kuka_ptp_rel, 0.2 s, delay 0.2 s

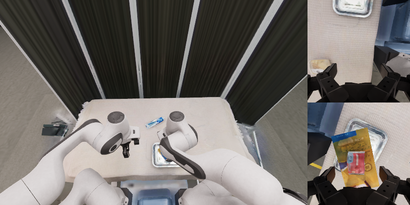R joints 30 -38 -3 -165 -3 128 -131, 281 -110 225, 0 -1 -100, 90 43 0, 85. L joints -38 -59 15 -167 14 109 3, 237 153 278, 0 0 -100, -99 -14 1, 85. Camera -84 -8 1099, 63 1 -78, 1 -100 0

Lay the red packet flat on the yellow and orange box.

R: PTP_REL {A1 0.06, A2 -0.77, A3 -0.01, A4 1.71, A5 0.01, A6 -2.42, A7 -0.02}
